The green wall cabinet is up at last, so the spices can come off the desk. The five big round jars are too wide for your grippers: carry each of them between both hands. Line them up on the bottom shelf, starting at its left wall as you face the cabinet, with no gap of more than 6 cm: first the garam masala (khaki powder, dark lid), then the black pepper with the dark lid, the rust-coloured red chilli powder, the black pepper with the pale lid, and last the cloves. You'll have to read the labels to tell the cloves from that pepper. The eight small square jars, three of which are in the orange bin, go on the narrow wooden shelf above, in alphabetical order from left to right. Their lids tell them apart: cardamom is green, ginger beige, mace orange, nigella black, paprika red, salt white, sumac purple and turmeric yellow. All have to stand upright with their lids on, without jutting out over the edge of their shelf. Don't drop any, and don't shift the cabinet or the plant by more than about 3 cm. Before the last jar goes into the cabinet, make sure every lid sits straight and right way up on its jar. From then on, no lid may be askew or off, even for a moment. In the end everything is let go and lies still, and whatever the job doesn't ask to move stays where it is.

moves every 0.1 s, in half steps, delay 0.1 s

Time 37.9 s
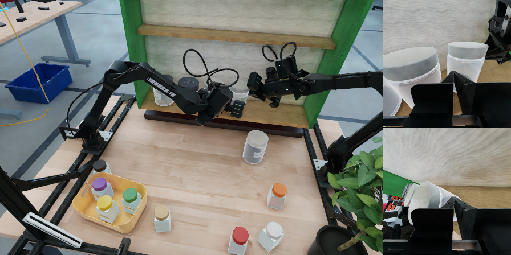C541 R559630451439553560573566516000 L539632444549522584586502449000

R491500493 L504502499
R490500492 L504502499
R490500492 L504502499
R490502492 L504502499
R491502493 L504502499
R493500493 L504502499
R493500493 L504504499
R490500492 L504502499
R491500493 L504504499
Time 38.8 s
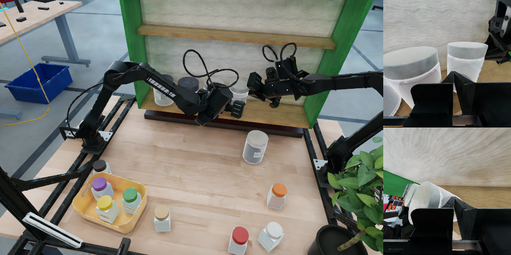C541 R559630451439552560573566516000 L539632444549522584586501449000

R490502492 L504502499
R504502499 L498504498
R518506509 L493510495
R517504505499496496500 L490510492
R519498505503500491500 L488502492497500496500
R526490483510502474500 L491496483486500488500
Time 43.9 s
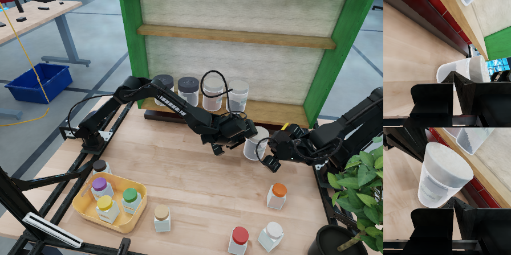C541 R575656405464550579564452559000 L554657409570556545565425491000

R496458499498502500500 L504456497495494485500
R494476499 L506474497496498490500
R494488499 L505484495497500494500
R493496497 L505490495
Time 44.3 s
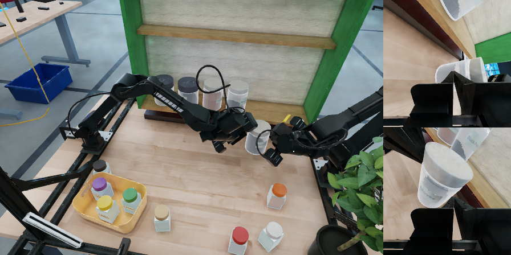C541 R575650406466551579564451559000 L554651409572551547560420495000

R493496497 L506490497
R493496497 L505488495
R493496497 L505488495
R493496497 L507490495
R493494497 L505490495
R494490499 L505484495499500494500
R494484499 L505480495499498492500
R496460501498500502500 L504456499497494484500
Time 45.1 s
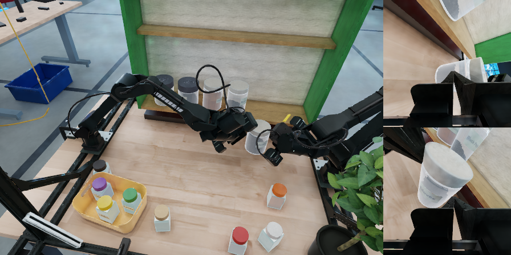C541 R575649406466551579565451559000 L554651409572551547560420495000

R497440505498502498500 L503436504496490478500
R501412518499504496500 L504412513495484470500
R507398527499504494500 L506398523494480465500
R514402546499502494500 L513402540493476463500
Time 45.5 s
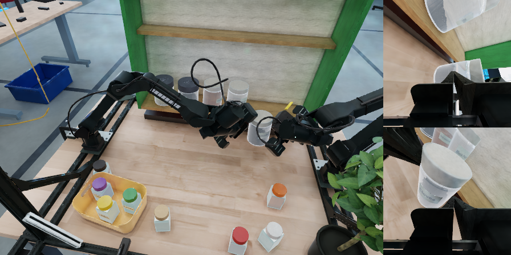C541 R575636408470552580565450557000 L555638411574540553548412501000

R516416558499500492500 L519414553494476465500
R523440575501496492500 L526440569495474470500
R527456585501492494500 L532458578497474472500
R526482591501488496500 L535484581498474478500
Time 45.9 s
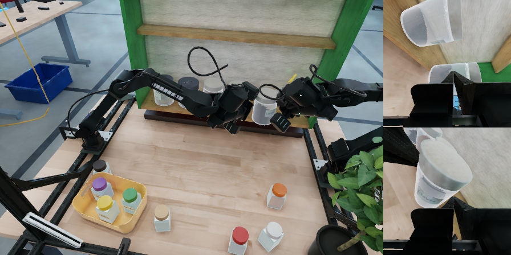C541 R580621422474554580563446557000 L559623423571525566525404510000

R524498591503484495500 L534500579499474482500
R518518578501480496500 L528516566498476488500
R509528563502476498500 L523526551499478494500
R500534535500482500500 L513532528500486498500
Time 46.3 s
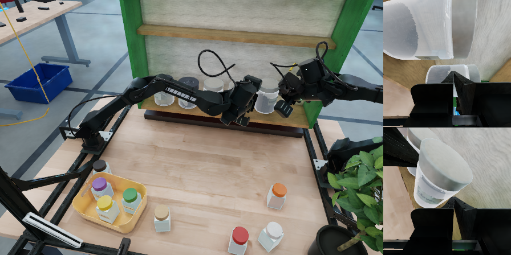C541 R586622439468555577556445562000 L565625438560518578513402513000

R494536513500488500500 L506532509500494498500
R492528499500492502500 L504528497
R493524497 L504524499
R491512495 L504512497
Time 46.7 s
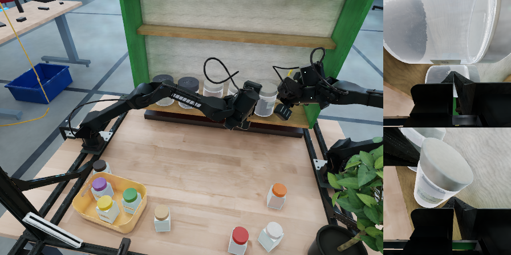C541 R586629442464555575553445565000 L566631441556517581512402513000

R491506497 L504504497
R493502497 L504502497
R493502495
R493502495
R493500497
R493500497
R493500495
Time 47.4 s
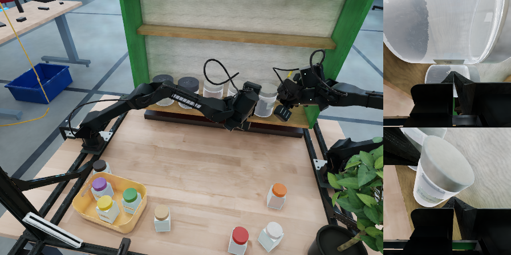C541 R586630442464555576553445565000 L566631441556517581511401513000

R504502499 L498504502
R513506504 L492504503
R514504502498496498500 L488506500501504504500
R516502499 L484500493503506506500
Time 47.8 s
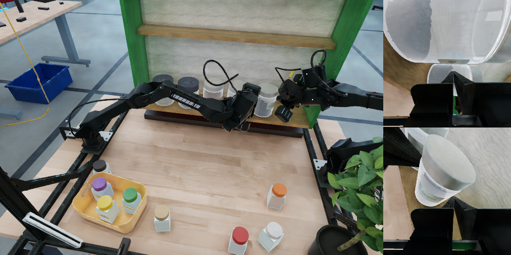C541 R587631442460555573551447568000 L565632440558518580511402514000

R512490488494498487500 L480496469515518516500
R510484478486494478500 L477496451523530526500
R506470462484492476500 L480502422532542533500
R504466451482492479500 L484506407536546534500
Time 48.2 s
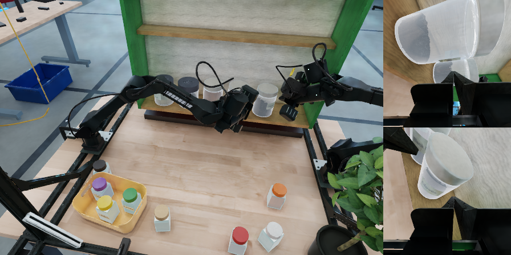C541 R589628439464563568544446572000 L561632433567518572526403500000

R490460441486494490526 L488516397540544532519
R481458438490496502526 L492518394541544527519
R471456440496500513540 L496524395540542521533
R465454441500502520527 L499524392538540520520
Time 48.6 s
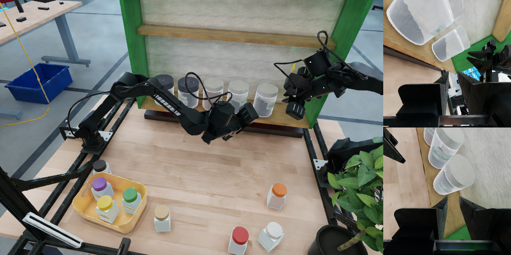C541 R586620427465571561538451578028 L559636412584517552539415465022

R462456446503502530537 L502526394539540515529
R460456448504500536525 L502530396541540513519
R459456452505500540516 L504534396543542511530
R457456453504498544505 L506534395544542509520
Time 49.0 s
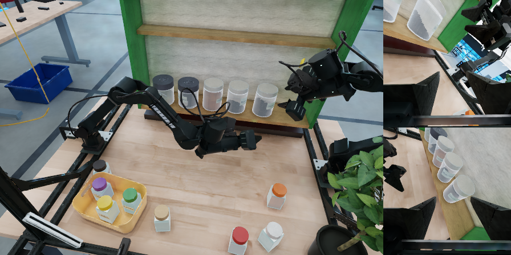C541 R579611417452561563548457577070 L558641390594515530532433433057

R456456457500496549500 L508538397548544506513
R454454457499492551500 L511536399549544502500
R455454461497490551500 L514534404550546497500
R457456463495488552500 L513536414552548495500
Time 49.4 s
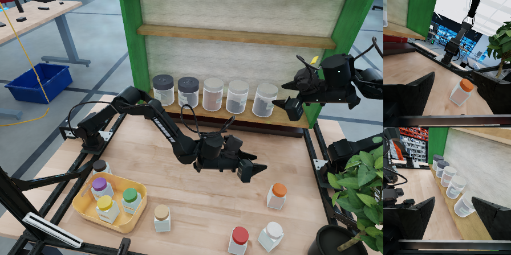C541 R570602408433541562557474578074 L559650370599513504509460409074

R464464470493486544500 L515534434549546491500
R471470475492486538500 L515532447547542490500
R479478483493490528500 L515522469535532492500
R483484487495492519500 L511514484525522494500
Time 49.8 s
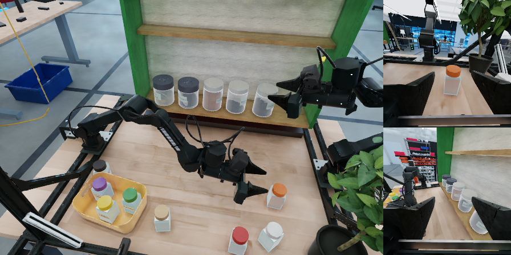C541 R563596402419522554555495584074 L562657357596511476477491403074

R493492495497496509500 L505506495513512496500
L502500498504504497500
hold
hold
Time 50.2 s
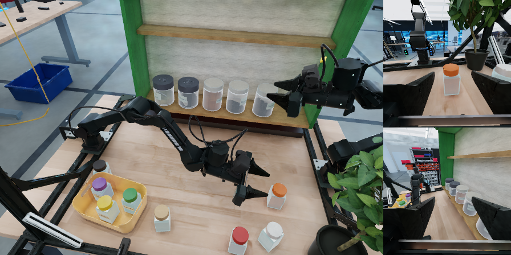C541 R562594401417518552553500585074 L563658356594511469469500405074

hold
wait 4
L510518496500494500500
L521534494500490502500
L535548490500486502500
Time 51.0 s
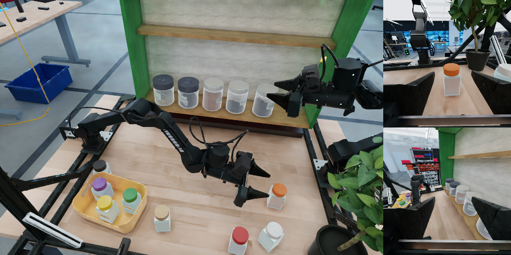C541 R562594401416518552553500585074 L564660356595511472471500404074

L545556488498482500500
L539544493498486498500
L532528496500490498500
L518510497500498500460
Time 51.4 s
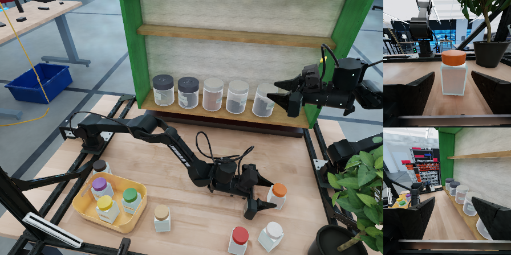C541 R562594401416518552553500585074 L571670354598511481481500402074

L508502497500500500460
L502500500500500500464
L500498500500500500482
L500500500500500500482
